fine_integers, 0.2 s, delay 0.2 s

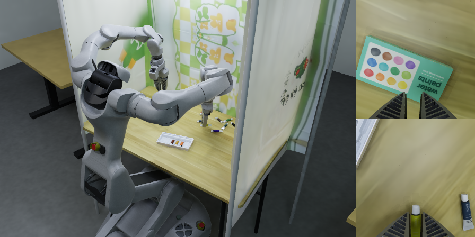R 575 -32 49, 8 9 -99, 71 69 12, 14. L 619 315 112, 15 0 -99, -33 94 -4, 19. Camera -808 -994 1235, 64 53 -56, 64 -77 0
57523,-3228,4931,12005,28598,1790,1404,61883,31488,11183,-5101,29524,-306,1852

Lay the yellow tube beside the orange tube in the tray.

47019,-3767,5215,1721,30857,788,1262,61869,31514,11185,-5111,29535,-301,1930
